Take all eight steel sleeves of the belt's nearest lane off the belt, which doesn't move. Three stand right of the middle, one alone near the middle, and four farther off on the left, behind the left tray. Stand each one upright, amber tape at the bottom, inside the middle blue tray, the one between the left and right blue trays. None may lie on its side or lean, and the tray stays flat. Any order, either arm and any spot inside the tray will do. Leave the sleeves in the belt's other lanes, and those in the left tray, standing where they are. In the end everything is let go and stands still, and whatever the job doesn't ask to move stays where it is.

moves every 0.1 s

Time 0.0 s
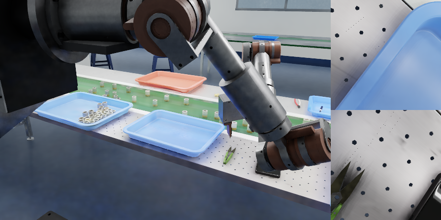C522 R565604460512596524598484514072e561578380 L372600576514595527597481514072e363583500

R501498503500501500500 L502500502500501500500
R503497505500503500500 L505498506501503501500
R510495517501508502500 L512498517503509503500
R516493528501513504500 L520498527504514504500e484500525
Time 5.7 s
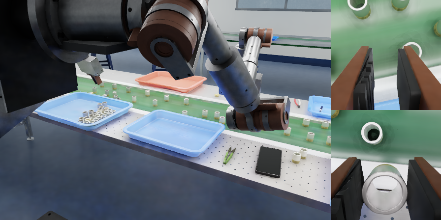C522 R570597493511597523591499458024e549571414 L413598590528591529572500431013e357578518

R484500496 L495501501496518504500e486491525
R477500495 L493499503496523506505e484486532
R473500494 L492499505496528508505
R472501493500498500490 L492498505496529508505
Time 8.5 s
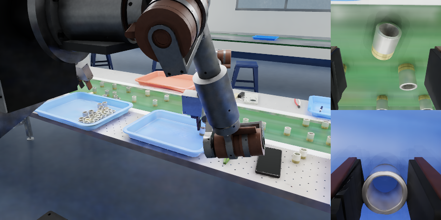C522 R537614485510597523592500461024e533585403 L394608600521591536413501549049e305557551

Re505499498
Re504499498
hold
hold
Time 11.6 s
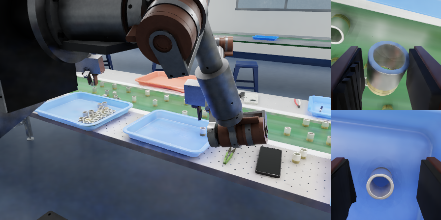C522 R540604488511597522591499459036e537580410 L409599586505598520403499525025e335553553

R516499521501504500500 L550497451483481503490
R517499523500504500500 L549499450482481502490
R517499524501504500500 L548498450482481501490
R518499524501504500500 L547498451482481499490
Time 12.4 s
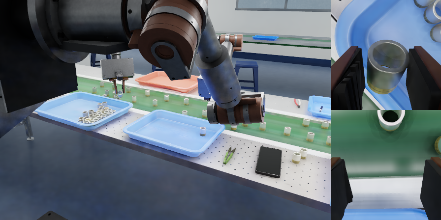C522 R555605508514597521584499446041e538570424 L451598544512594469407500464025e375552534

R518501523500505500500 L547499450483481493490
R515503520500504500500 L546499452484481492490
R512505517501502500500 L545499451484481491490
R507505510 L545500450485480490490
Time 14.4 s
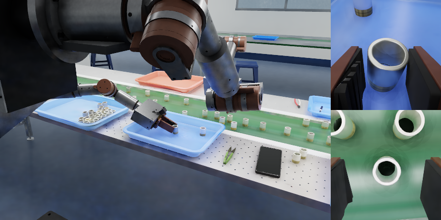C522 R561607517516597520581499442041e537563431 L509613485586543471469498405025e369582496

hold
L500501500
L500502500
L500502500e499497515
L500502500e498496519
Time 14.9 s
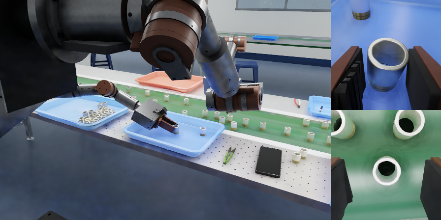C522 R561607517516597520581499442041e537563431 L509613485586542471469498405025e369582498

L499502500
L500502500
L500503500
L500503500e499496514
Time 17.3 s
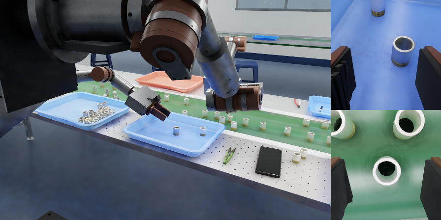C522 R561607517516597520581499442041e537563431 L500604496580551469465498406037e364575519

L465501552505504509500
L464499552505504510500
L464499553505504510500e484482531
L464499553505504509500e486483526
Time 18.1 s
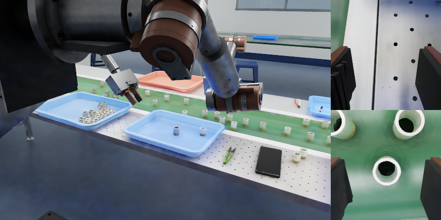C522 R561607517516597520581499442041e537563431 L467606540556577468452499412037e350557547

L465498553505503509500e494482514
L466498550506504508500
L464500551506504509500
L465501551506504509500
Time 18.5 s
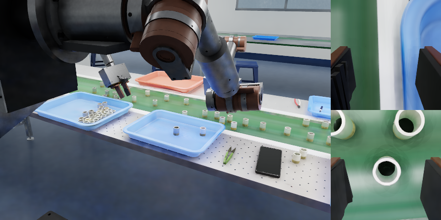C522 R561607517516597520581499442041e537563431 L450606562542586472446499416037e348548553

L471503543505503507500
L476506535504502506500e501492503
L486504520503502503500e502498500
L494502509
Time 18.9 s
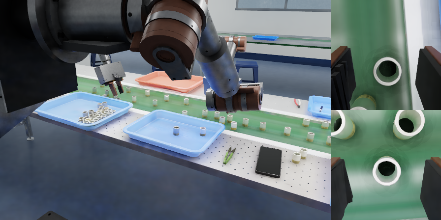C522 R561607517516597520581499442041e537563431 L441608575535591475443499418037e348544555

L497501504
hold
hold
hold
R500502500 L501502499
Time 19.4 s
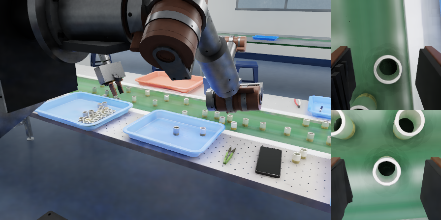C522 R561607517516597520581499442041e537564430 L441608575535591475443499418037e348544555

R501503500 L501503499500500501500
R501510500 L500509499
R501517499 L500515499
R501519499 L500517499
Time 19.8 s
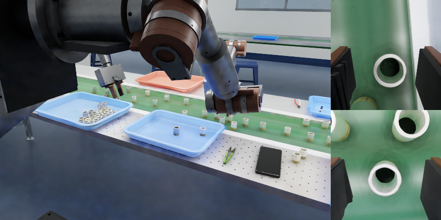C522 R562612517516597521581499441041e537565429 L441612575534591476444499417037e349545554

R500519499 L500518500
R499513499 L500513500
R500507499 L500507499
R500503500500500501472 L500502499500500500477
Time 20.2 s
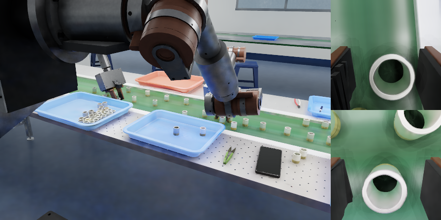C522 R562616517516597520581499441032e536566428 L441617575534591475444499417031e349546553

R500501500500500501472 L500501500500500500477
R500500500500500500491 L500501500500500500491
R500500500500500500491 L500500500500500500491
R500500500500500500491 L500500500500500500491
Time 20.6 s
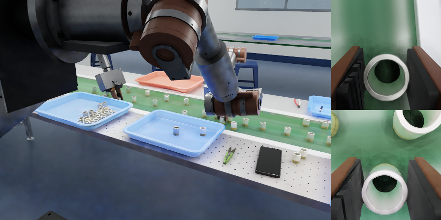C522 R562617517515597520581500441024e536566429 L441617575534591475444499417024e349546553

hold
R500495500 L500494500
R500489500 L500489500
R499475499 L501475499
R499461499 L502462498
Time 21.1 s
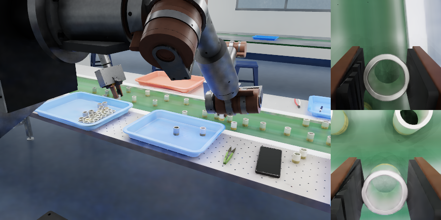C522 R561609516515597520581499442024e537565429 L441610574534591475443499418024e349545554

R495462493501498500490 L509462487500499500490
R490467487 L515467476500497500490
R484482477500496499490 L524482462501497499490e510511491
R478494470500494499490 L530495450501496499490e517520483
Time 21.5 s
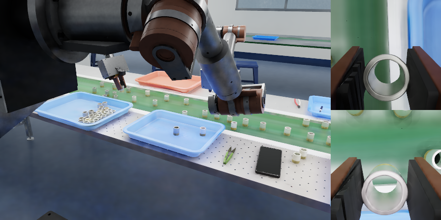C522 R555597509514597521584500446024e539566427 L449598562536591478448500415024e352545553

R476500466500495500490 L532500444500496500490
R476502465500495500490 L533500443500496500490
R476502465500495500490 L534500442500496500490
R476502466500495500490 L533500442500496500490
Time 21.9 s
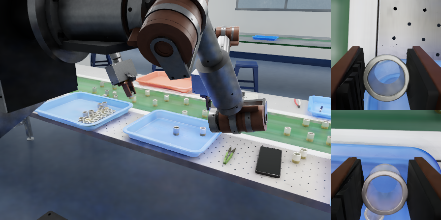C522 R545597494512597522588500453024e538575417 L464598538536591481455499411024e362551544

R476502466500494500490 L534500442500496500490e533515467
R476501465500494500490 L534500443500496500490e534514463
R476501465500495500490 L534499441499495499490
R475501465500495500490 L533500442499495499490
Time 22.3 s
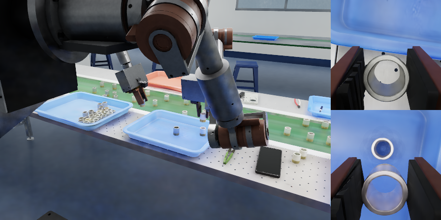C522 R534597478510597523592500461024e537581408 L479598513538591484463499407024e377555530

R476503466500494500490e506509477 L533502442500496500490
R476505466499494500490e509507477 L533504443500496500490
R481513470496496500490 L528511451500497500490
R483519476493497501490 L522517459500497500490
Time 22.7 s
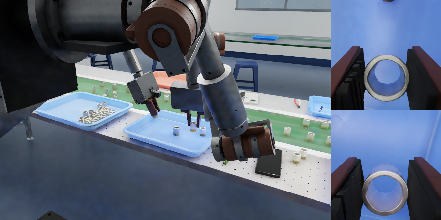C522 R525601465508598520595499468024e538585398 L492602491539591486469499405024e389555515

R489524485496498501490e507504481 L513522475
R495527494502499500490e512504472 L505527489
R500525495503499499490 L502524496
R500521497503499499490 L500521499e497510490
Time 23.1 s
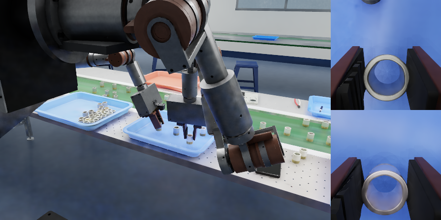C522 R522611462507597522595500469024e540587389 L495613487539591487470499405024e390557510

R500513498 L499513499e498508492
R500507498501500500490e508498491 L499507498
R500503500e509497495 L500503500
hold
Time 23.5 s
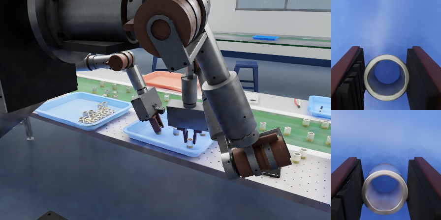C522 R522614462508597524595500470024e542587385 L495615487539591487470499405024e389559508

hold
hold
R500500500500500500514 L500499500500500500514
R500499500500500500513 L500499500500500500513
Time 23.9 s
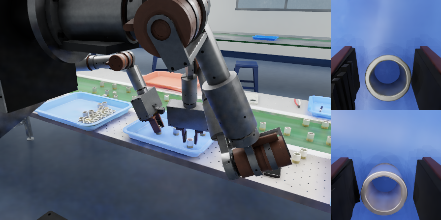C522 R522614462508597524595500470034e542587386 L495615487539591487470499405034e390559508

R500494500498500500500 L500494500
R500489500497500500500 L500488500
R501479502497500500500e513486524 L500479501
R501472502495501501500e517481531 L499472503
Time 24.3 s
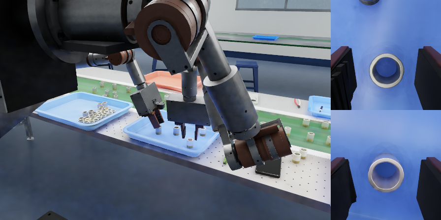C522 R522608461507598518595499469036e545584392 L494609486539591487469499405036e390558509

R508480508500500500500 L493481514500499501500
R513491514506499499500 L487492524
R520497516505500499500 L479498539501500501500
R525499519503500499500e521487499 L472500551501500502500
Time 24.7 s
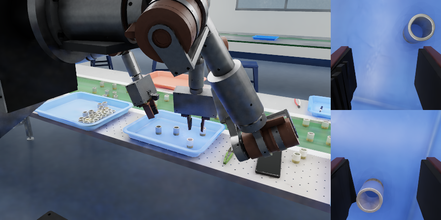C522 R529604467508597524595500469036e550580395 L487605499538592487470499405036e385558517

R526500521e521485503 L469501556501499503500
R528499522 L468500556501498503500
R528499523 L468500557501498503500
R527499523500501500500 L468500557
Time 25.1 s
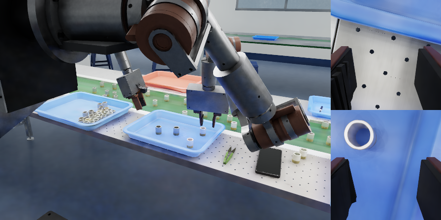C522 R540605477508597524595499469036e556575398 L473605523534593489471499404036e374558531

R527499523 L468500557501499502504
R527499523 L467500557501499503500
R527499522500501500504 L468499556501499503500
R527499523 L468499557501499503500e480495516
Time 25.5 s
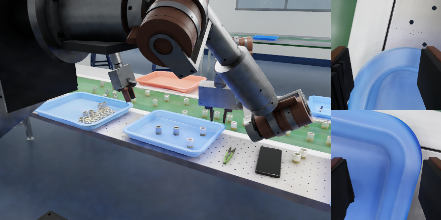C522 R552605487508597524595500468039e559570403 L459605547530595490471499404040e363555542

R527499523 L468499557501499502500e481495514
R527498523 L469499555501498502500
R527499523 L468501556501498503500
R526501523 L469502555501499503500
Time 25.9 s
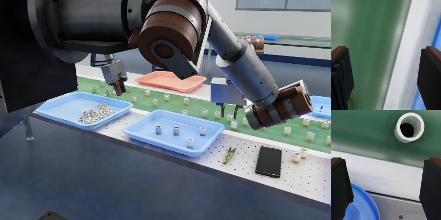C522 R564605497508597524595500468040e560565409 L444606572526596492473499404040e355551548

R522504519 L473504547
R518506516 L478505539500499501500
R510504509 L487504523
R504502504 L494502510e501501499
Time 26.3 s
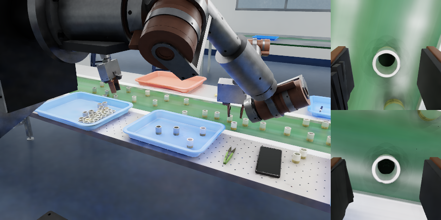C522 R571607503508597524595500468040e560563412 L436608586525597492474499404040e352547552

R502501502 L498501503e502503497
hold
hold
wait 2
R500501500 L499502499
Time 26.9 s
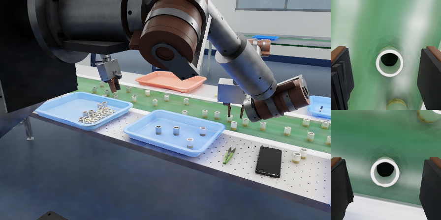C522 R571607503508597524595500468040e560563413 L436608586525596492474499404040e352548551

R500502500 L499504499
R500509500 L499511499
R500516500 L499516498
R499519499 L499518498
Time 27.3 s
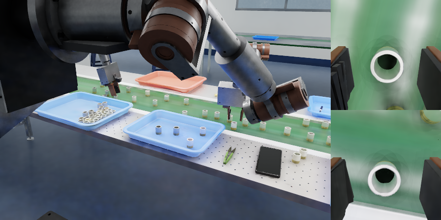C522 R571611504509597525595500468040e560564412 L435613586525596492474499403040e352550550

R499519499 L499519500
R500513499 L499513500
R500507499 L499507499
R500503500500501500474 L500503500501500501474
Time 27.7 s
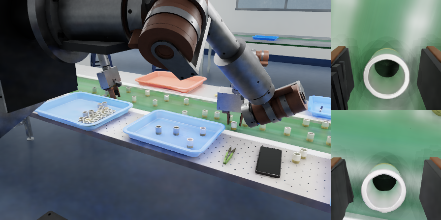C522 R571616504509597524595500468032e559565411 L435618586525597492474499404031e352551549

R499502500500501500474 L500501500501500501474
R499501500500500500490 L501500500500500500491
R500500500500500500491 L501500500500500500491
R500501500500500500491 L500500500500500500491
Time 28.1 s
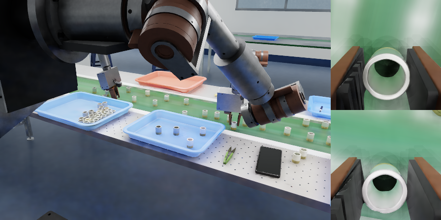C522 R571616504509597524595500468024e558566411 L435618586524597493474500404023e352551549

hold
hold
R500495500 L500494500
R500489500 L500489500
R500474500 L501475499
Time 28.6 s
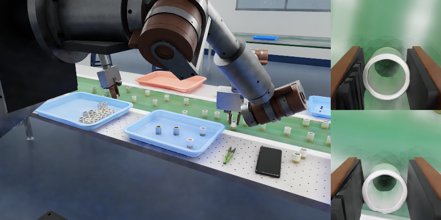C522 R570613503509597523595499468024e559565412 L436614585524597493473499404023e352550550

R499461500 L501461497
R494461500 L508462485
R488467499 L514468474
R481482497 L520482458
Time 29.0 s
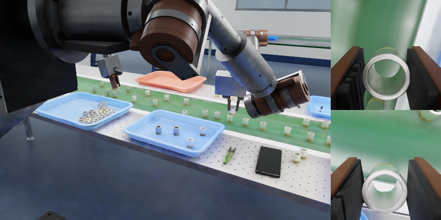C522 R567598502509597524595499467024e560561414 L440599577524597493474500403023e354549550

R475493495500499500490 L525494445
R472499494 L527500438500502500490e523521474
R471500494501499500490 L529501438e526520471
R470500493 L530501436
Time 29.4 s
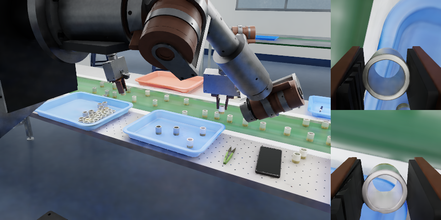C522 R555597499508597525595500469024e557564414 L452599551524597493473500404023e364555540

R471501493500499500490 L529500436499502499490
R471501494 L529500436
R471500494500498500490 L528500437
R471500494 L528500436
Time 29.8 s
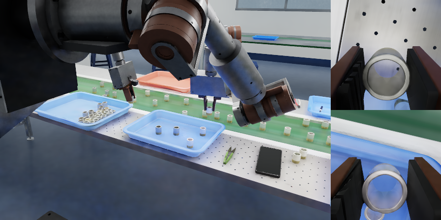C522 R542597496508597524595500470024e553567415 L464599523525597492472499404023e375559528

R471500494 L528500435500502500490
R471502494 L528502437
R471504494 L528503437
R475512494500499500490 L523511446e521494474
